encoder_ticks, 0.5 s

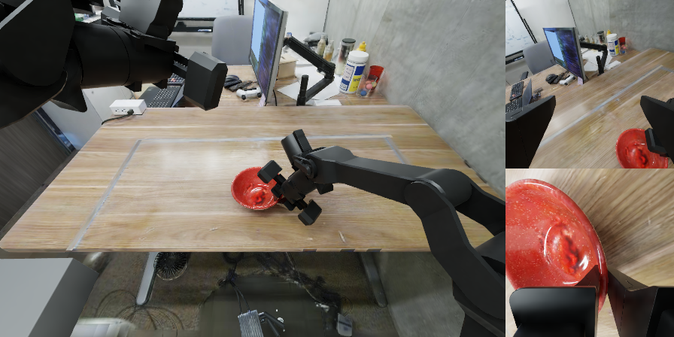R joints 22 117 84 -34 -12 65, 423 -43 46, 28 33 -90, -59 -68 -43, 3. L joints -12 88 103 -34 12 19, 439 119 422, 86 -40 -32, -48 -84 -25, 86. Camera 76 27 544, 69 0 -72, -1 -100 -1
2297,3385,3004,1663,1914,2788,3,1909,3054,3223,1660,2186,2267,86

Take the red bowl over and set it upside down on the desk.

2300,3285,2913,1773,1923,2746,0,1909,3054,3223,1660,2186,2267,86
